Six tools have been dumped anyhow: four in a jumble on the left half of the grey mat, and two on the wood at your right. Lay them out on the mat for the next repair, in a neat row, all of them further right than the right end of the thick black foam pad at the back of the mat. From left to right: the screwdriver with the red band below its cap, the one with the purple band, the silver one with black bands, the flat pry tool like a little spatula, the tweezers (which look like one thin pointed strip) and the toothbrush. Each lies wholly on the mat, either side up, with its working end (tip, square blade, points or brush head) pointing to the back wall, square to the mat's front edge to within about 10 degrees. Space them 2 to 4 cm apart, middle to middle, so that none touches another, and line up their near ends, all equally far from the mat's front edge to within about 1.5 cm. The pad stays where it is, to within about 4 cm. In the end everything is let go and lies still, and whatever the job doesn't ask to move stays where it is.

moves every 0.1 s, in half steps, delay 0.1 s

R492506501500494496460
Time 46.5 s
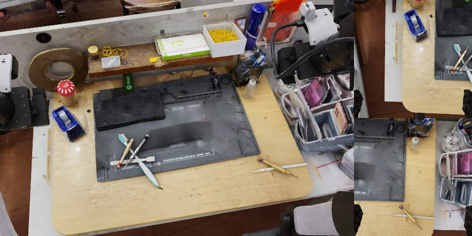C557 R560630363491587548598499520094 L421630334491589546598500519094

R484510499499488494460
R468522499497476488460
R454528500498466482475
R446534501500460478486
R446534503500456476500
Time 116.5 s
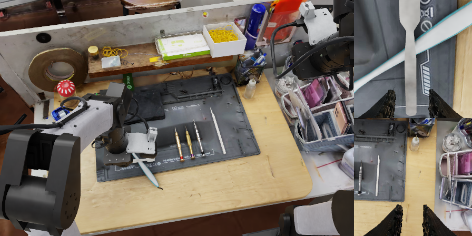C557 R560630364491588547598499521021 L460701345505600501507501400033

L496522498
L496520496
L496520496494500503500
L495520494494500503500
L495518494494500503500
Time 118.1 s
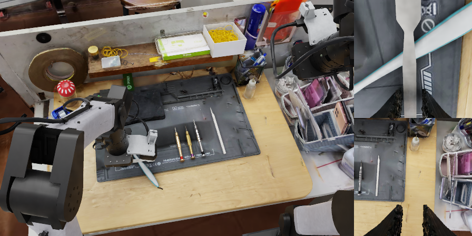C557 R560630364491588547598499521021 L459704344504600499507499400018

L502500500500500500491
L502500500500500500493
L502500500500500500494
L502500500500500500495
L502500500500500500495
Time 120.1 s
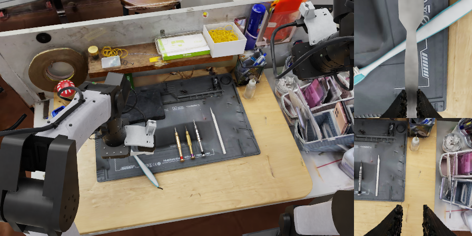C557 R560630364491588547598499521021 L459693345503600500507499400012

hold
hold
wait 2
L510502503500494500500
L518502504500486500500
L533502509498474500500
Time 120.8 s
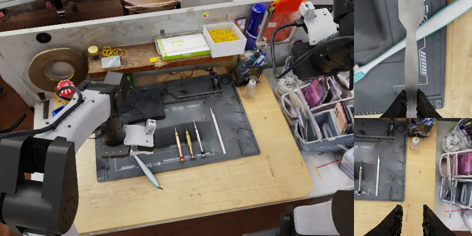C557 R560630364491588547598499521021 L459692345503600499508499400012

L547504510498464500500
L557510511494454501500
L559518509492446501500
L559522507490442503500
L559520507490440503500
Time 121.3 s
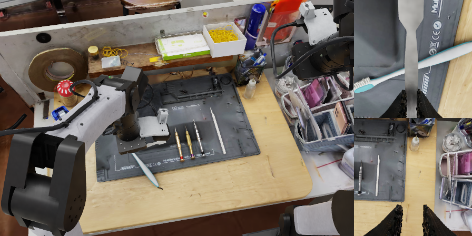C557 R560630364491588547598499521021 L469691348504600502528500404012

L559518509490438503500
L557518511490438503500
L557518509490438505500
L557520507490438505500
L557520505492438505500
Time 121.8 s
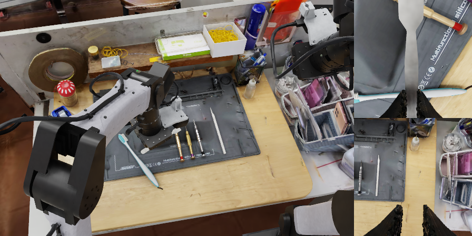C557 R560630364491588547598499521021 L482690351504600501558498419012

L555522505492438505500
L555522507492438505500
L557522509492438505500
L559524509491438507500
L559524507491438507500
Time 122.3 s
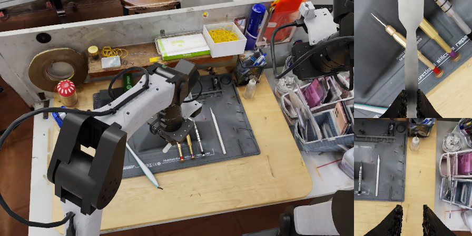C557 R560630364491588547598499521021 L495690354504600500584497446012

L557524507491438507500
L555526503491438507500
L555528505491438507500
L555530505491438507500
L555534503491440507500
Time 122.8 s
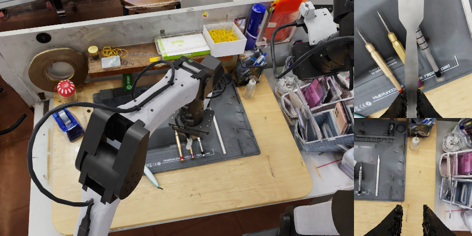C557 R560630364491588547598499521021 L507690357504600500597496475012

L554538501491440509500
L550546499491440509500
L544552498491444509500
L526550496491458509500
L516552495493470509500
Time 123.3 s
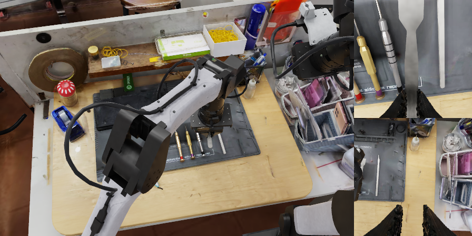C557 R560630364491588547598499521021 L518692359504600499600497507012

L510552495495480507500
L510550495495486507500
L508552497497492506500
L508556497496496504500
L508552499
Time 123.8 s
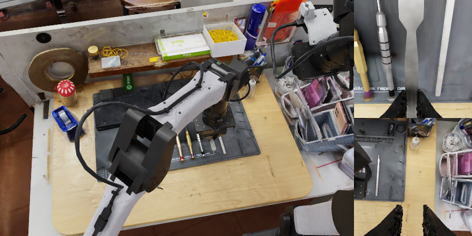C557 R560630364491588547598499521021 L519696359502600497598499518012

L506554499
L506560499
L506562499
L506558499
L506554499
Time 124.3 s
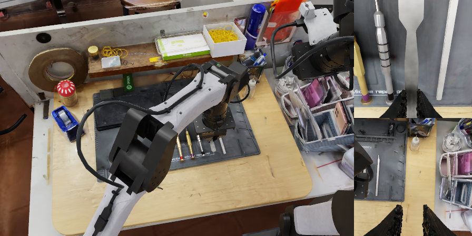C557 R560630364491588547598499521021 L519697359502600497598499518012

L506552499
L506548499
L506548499
L504542498
L504526500
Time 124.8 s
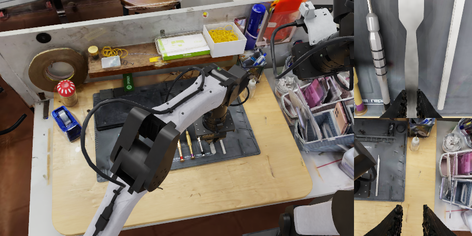C557 R560630364491588547598499521021 L519702359501600496598500519012

L504508502
hold
L498496502
L496496500
L496496500
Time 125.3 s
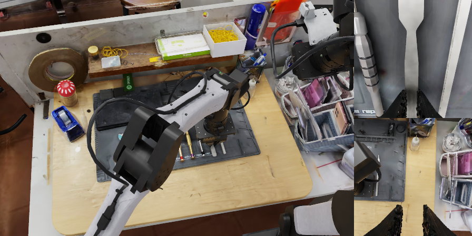C557 R560630364491588547598499521021 L520704359501600496598500519012

L496496500
L498496500
L498496500
L498496500
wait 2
L498496498500500502519
L498496498500500502519
L500496498500500500512
L500494498
L500478498
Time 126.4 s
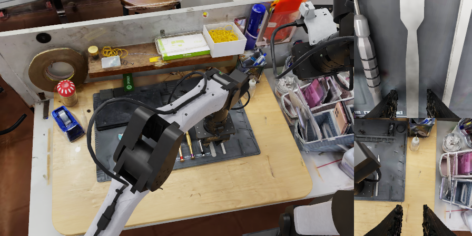C557 R560630364491588547598499521021 L520704359500600496598500519029

L500462498
L475444490500492500500
L450430484502482500500
L423438473502476500500
L411444472504474500500
L412460486506472497500
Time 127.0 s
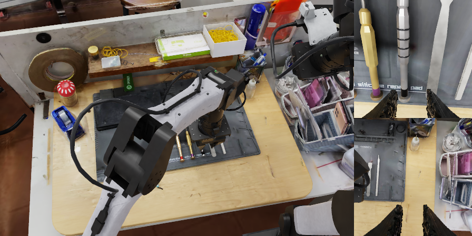C557 R560630364491588547598499521021 L511697352497600493597504525029

L420476499510472495500
L424486499511472493500
L427486497513474493500
L428482499515474493500
L428480503515474493500
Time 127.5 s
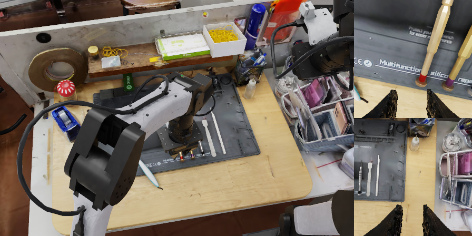C557 R560630364491588547598499521021 L494696346497600491591506540029

L430484502516476495500
L434488502514478495500
L442490503514480495500
L452488504514484495500
L461488508512486495500
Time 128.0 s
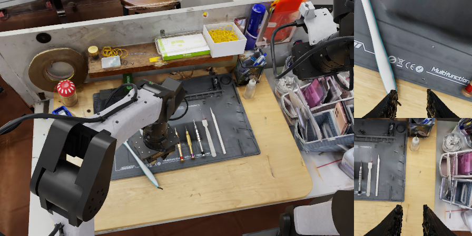C557 R560630364491588547598499521021 L480696342498600493585505552029

L469488509512488495500
L479490512512490495500
L481490510510492497500
L481490512510492497500
L479490510510492497500
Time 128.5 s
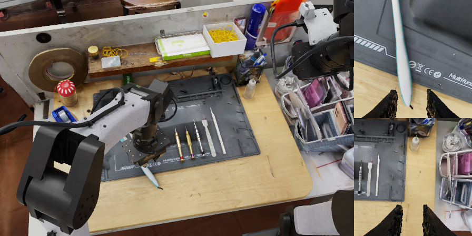C557 R560630364491588547598499521021 L477695341499600494583504555029

L477490508510492497500
L477490508510492497500
L481488510510492495500
L485490513510494495500
L491490515510496497500
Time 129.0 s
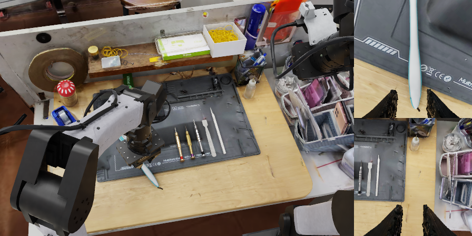C557 R560630364491588547598499521021 L473695340499600494581504558029

L495490514510496497500
L495490512510498497500
L495490512510498497500
L495492511508498497500
L497496508506498497500
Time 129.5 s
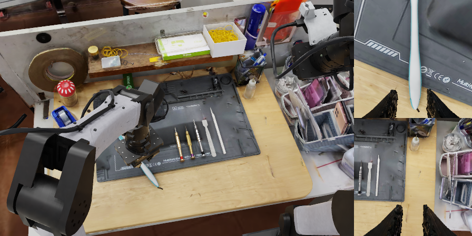C557 R560630364491588547598499521021 L473694341500600497581502559029

L498500504
hold
hold
hold
hold
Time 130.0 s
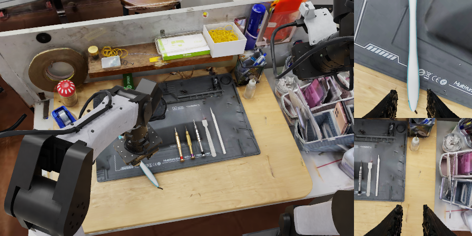C557 R560630364491588547598499521021 L472694341500600499580500560029

hold
L498514500500500500507
L498528500500500500507
L498536500
L500536502
L503530506
L503530506
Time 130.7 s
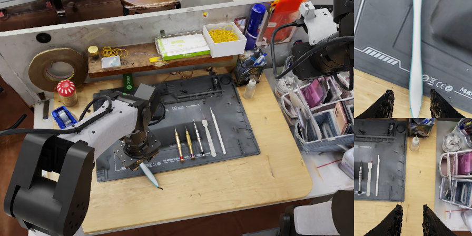C557 R560630364491588547598499521021 L472698341501600500580499560036

L502532504
L500532500
L500534500494502503500
L500536500492502503500
L500536498492502503500
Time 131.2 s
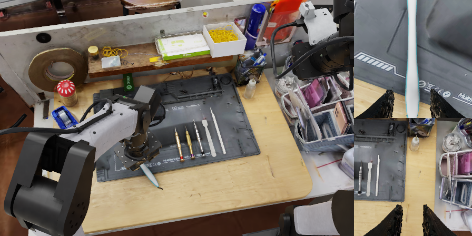C557 R560630364491588547598499521021 L472700342502600502580498560036

L500534498492502503500
L498528496494502503500
L498526496494502503500
L497524494494502503500
L498522496492502503500
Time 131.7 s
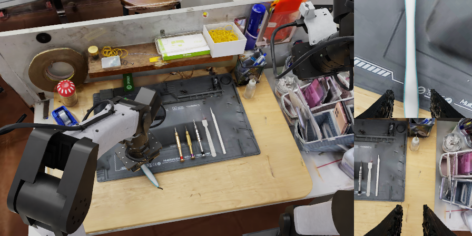C557 R560630364491588547598499521021 L472702342502600502580498560036

L500520496492502503500
L498520496492502503500
L500516498494502503500
L500508500
L502500502
